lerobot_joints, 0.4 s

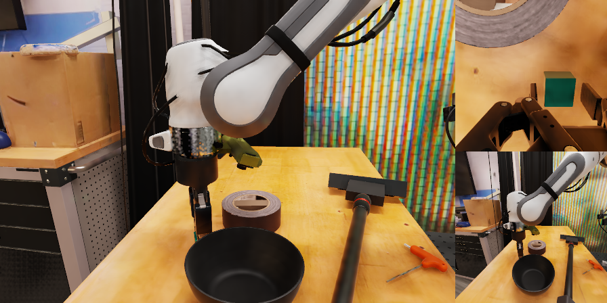R joints 13 24 -5 -110 2 135 -21, 619 95 24, 0 1 -100, -45 89 1, 52. Camera 431 545 335, 26 -92 -29, -96 -26 -4
{"j1.pos": 12.9, "j2.pos": 23.8, "j3.pos": -4.9, "j4.pos": -110.5, "j5.pos": 1.9, "j6.pos": 134.9, "j7.pos": -20.8, "grip.pos": 59}

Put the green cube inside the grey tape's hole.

{"j1.pos": 12.9, "j2.pos": 23.8, "j3.pos": -4.9, "j4.pos": -110.5, "j5.pos": 1.9, "j6.pos": 134.8, "j7.pos": -20.8, "grip.pos": 9}
